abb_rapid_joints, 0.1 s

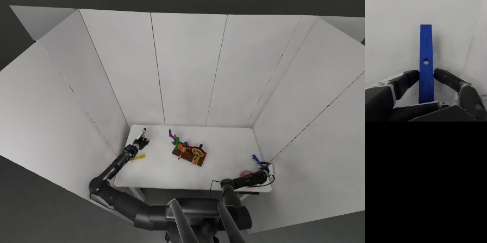R joints -31 -10 -82 8 -88 5 40, 427 -583 34, 66 25 -71, 34 -94 -1, 18, tips -7 130 175, -5 169 176, -9 119 109, -35 125 113, -59 129 105. L joints -43 69 -46 -12 -149 -9 49, 558 323 302, 81 -42 41, 53 21 -82, 28, tips 8 124 180, 8 176 179, 12 121 112, 39 124 115, 64 129 106. Camera -107 55 1200, 64 -1 -77, 1 -100 1
T_ROB_R: MoveAbsJ [-30.8,-9.7,-81.9,8.4,-87.9,5.1,40.4], vmax, fine, tool0;
T_ROB_R: g_MoveTo 17.7;
T_ROB_R: Set_thumb [-7.2,130.2,175.4];
T_ROB_R: Set_index [-5.4,169.5,175.7];
T_ROB_R: Set_middle [-8.9,118.8,108.6];
T_ROB_R: Set_ring [-34.6,125.1,113.1];
T_ROB_R: Set_little [-58.7,128.8,105.4];
T_ROB_L: MoveAbsJ [-43.2,69.4,-46.3,-12.1,-148.7,-9.0,48.7], vmax, fine, tool0;
T_ROB_L: g_MoveTo 28.3;
T_ROB_L: Set_thumb [7.8,124.0,180.5];
T_ROB_L: Set_index [7.8,175.5,178.7];
T_ROB_L: Set_middle [11.8,121.4,112.0];
T_ROB_L: Set_ring [38.9,124.4,115.2];
T_ROB_L: Set_little [64.0,129.1,105.8];

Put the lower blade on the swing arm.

T_ROB_R: MoveAbsJ [-30.8,-9.7,-82.0,8.4,-87.8,5.0,40.4], vmax, fine, tool0;
T_ROB_R: g_MoveTo 0.0;
T_ROB_R: Set_middle [-8.9,118.8,108.4];
T_ROB_R: Set_ring [-34.5,125.1,112.9];
T_ROB_L: g_MoveTo 33.7;
T_ROB_L: Set_thumb [7.7,124.5,180.4];
T_ROB_L: Set_index [7.8,175.4,178.6];
